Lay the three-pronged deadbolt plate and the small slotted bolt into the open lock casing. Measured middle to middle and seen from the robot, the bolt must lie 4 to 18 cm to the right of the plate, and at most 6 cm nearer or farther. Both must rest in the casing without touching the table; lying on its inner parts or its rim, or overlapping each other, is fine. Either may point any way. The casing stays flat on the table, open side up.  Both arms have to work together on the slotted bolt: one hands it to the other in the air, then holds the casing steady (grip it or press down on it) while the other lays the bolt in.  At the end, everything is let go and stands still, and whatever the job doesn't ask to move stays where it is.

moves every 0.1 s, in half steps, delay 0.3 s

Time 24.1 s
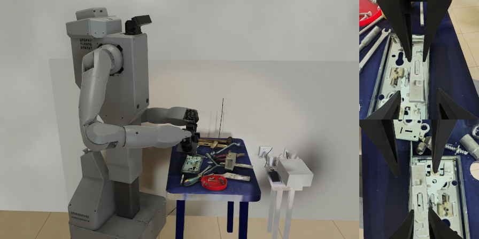C520 R512705669510576564597506478016e408648593 L512703677486563424401499517037e426683772

L501502504501500502484
L501502504501500502484
L501500504500498500484
hold
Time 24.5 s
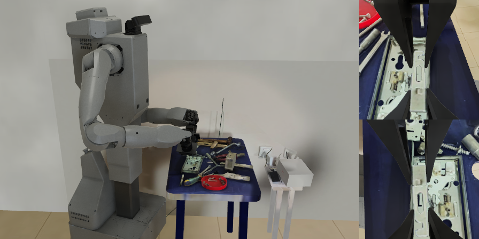C520 R512705669510576564597506478016e408648592 L513703677487564424401500516018e427683773

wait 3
R501500497499500498515
R501500497499500498515
R494498477500500500513
R485496459 Le510500511
R473506431499502498500 Le511500513
R463514418499502496500
R452526411497502497500 L498510484500504500490
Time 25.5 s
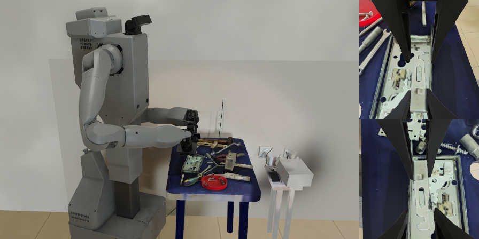C520 R511705666510576564597505478030e405646591 L514703678488564424401499515018e427683773

R450530410497502497500 L494516466500506500490
R461530433 L494518455500508500490
R472532453499502498500 L492516454499508498490
R487518481 L495514453497508499490
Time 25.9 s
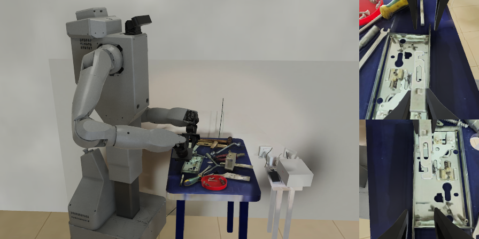C520 R504708651514576563598501478030e397641586 L513706677486565425401498517018e429684773

R493508498 L494514455497508499490e526500488
L498508471e520500497
L500500489
L506500504
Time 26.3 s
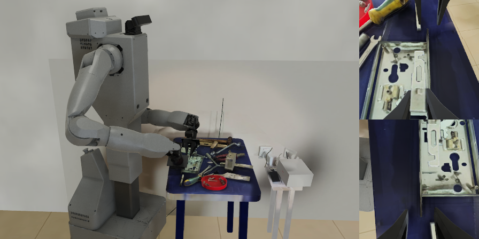C520 R501712644515577562597500477030e392638584 L511710668482564425402499522018e431684770

L503500503
hold
hold
hold
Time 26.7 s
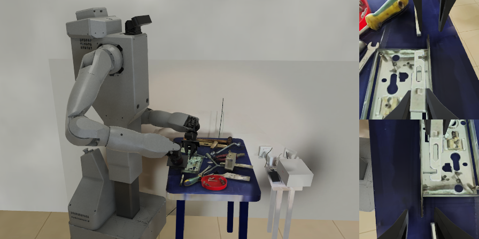C520 R501712644515577562597500477030e393638584 L511710666482564425403499523018e433684770

R502516510
R504532516
R504538518
R499540515
R495526508499500503471
R496512501499502503471
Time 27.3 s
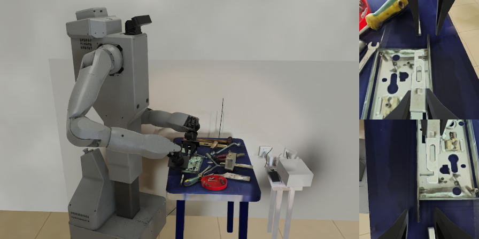C520 R503715646516576563597499477030e394640586 L511710666482564425403499523018e433684770

R499504498498500501484
R497504497
R499502496
R499502496
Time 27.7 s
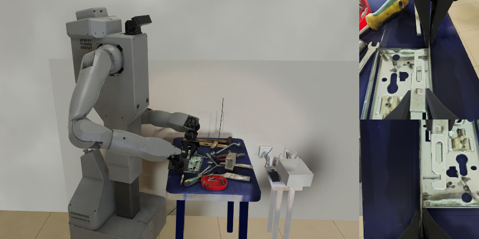C520 R502718648515576563597500477003e394642587 L511710666482564425403499523018e433684770

R499502498
R497504499
R497504497
R499504496
R499502496
R499502496
R497504497
R499504496
R499502496
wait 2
R499502496
R499502496
R499502496 L503516501
L507532502500498500490
L504536501
L500532500
L498516501501500502514
L498506501501500502510e507500512
